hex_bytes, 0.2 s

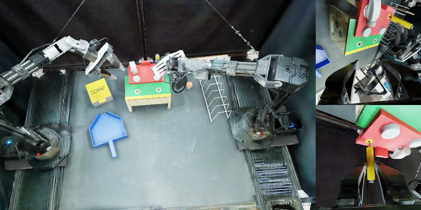R -9 779 580, -39 72 58, -82 2 -57, 16. L -173 745 494, 70 70 -9, 67 -62 40, 44. Camera 983, -1 91 42, 100 2 0

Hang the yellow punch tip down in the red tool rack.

8348058277EE7ED80EFFF8008008008008008003ED
